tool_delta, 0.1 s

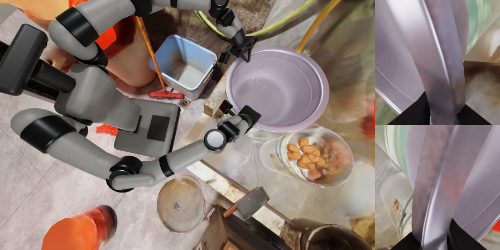R 201 532 148, 56 76 32, 50 -62 60, 15. L 214 529 432, 53 77 -36, -42 61 67, 15. Camera 1063, -12 97 23, 99 12 0

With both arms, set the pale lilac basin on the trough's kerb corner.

R498503495499499499485 L501496498500500501485
